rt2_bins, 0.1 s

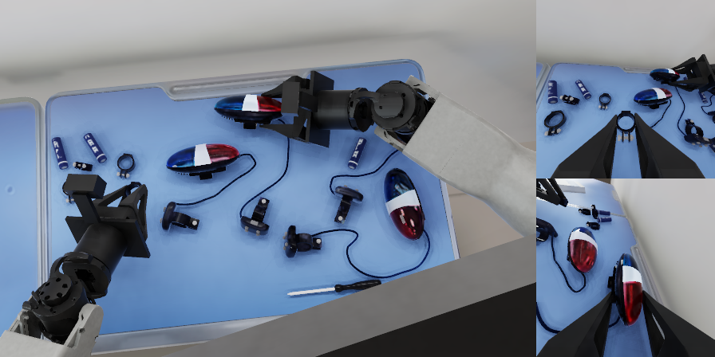R 536 -91 30, 45 75 -48, 89 -37 25, 44. L 462 134 61, 72 -50 -49, -41 -87 28, 25. Camera 150 37 964, 29 -9 -95, -31 -95 0

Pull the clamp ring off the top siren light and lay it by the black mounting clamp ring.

0 128 128 127 128 128 128 249 128 138 125 136 130 126 255
